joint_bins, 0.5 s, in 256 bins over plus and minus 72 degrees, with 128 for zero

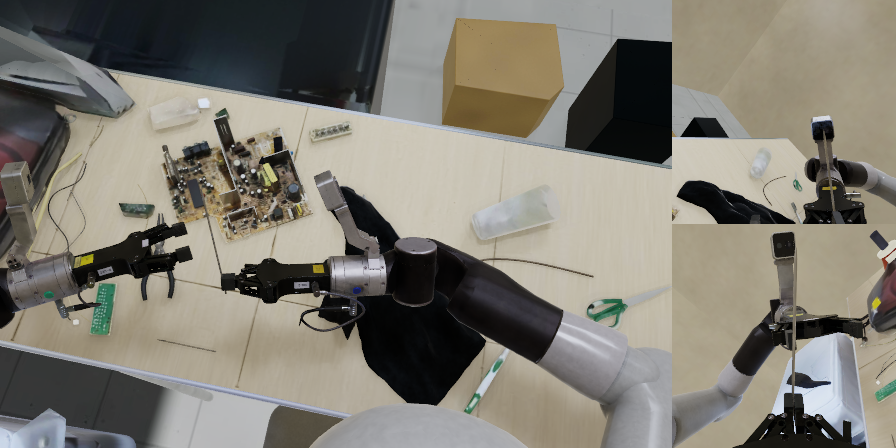R joints 68 17 -86 -89 112 19 29, 284 246 293, -29 95 9, 62 26 -74, 1. L joints 46 54 -55 -108 -81 48 -63, 319 326 303, 53 -84 -9, -61 -45 65, 69. Camera 116 61 1036, 35 8 -93, 22 -98 0

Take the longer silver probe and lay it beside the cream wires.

128 128 128 128 128 128 128 0 116 130 139 125 119 140 130 255
